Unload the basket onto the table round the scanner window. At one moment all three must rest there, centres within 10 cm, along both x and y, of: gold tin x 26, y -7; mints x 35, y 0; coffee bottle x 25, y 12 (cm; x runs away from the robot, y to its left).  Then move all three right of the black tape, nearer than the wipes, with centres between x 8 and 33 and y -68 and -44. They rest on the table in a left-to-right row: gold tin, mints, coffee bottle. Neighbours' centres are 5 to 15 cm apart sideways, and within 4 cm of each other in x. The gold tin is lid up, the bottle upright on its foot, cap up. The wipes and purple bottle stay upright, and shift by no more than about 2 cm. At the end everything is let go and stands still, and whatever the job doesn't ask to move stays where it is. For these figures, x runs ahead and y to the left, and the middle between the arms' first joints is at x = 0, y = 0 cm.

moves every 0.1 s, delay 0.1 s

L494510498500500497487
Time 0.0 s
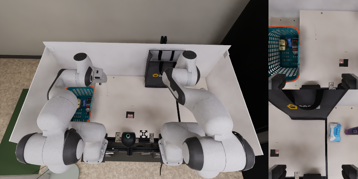C562 R569720380503600504600497500079e568636262 L429730381502600500600498500079e426645265

L488520497500500495487
L473544493499500488500
L461567489498500483505
L452583486498500479500
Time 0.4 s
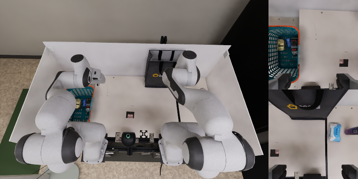C562 R569720380503600504600497500078e568636262 L425735380508600501600492500064e424644267

L449591485497500477500
L448593485497500477500
L448593487497500478500
L448593489497501480500
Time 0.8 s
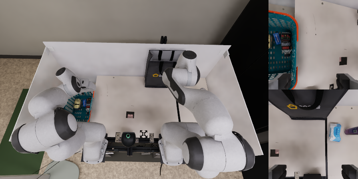C562 R569720380503600504600497500078e568636262 L410758375533594500594467501064e419641283

L446594492496501482500
L448594496495502487500
L452596498494504489500
L463598498493505492500
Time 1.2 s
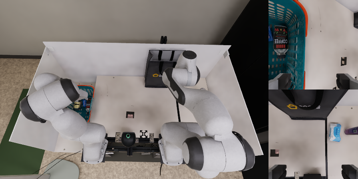C562 R569720380503600504600497500078e568636262 L398781371552585504585448503064e416642316

L472599497493505493500
L484598498495504495500
L491594500497503496500
L496590502498502497500
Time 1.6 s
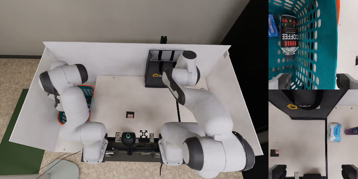C562 R569720380503600504600497500078e568636262 L390805370556583498583444503064e414659349

L497586502
L496571503
L496558502
L495538502
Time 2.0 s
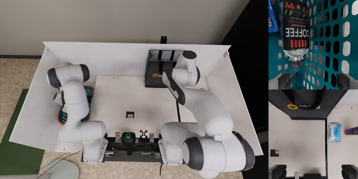C562 R569720380503600504600497500078e568636262 L390827370558581496581442503064e409677364

L496522502
L496512502
L497507502
L498505501
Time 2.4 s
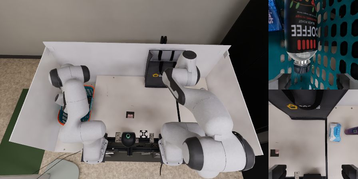C562 R569720380503600504600497500078e568636262 L390833370559581495581442503064e407683367

L499505500
L499505499
L500505499
L500504500
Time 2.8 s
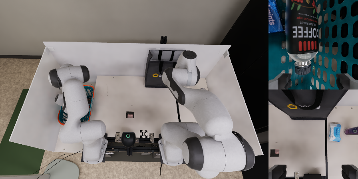C562 R569720380503600504600497500078e568636262 L389833370558581496581442503064e407684367

L500502500
hold
hold
hold
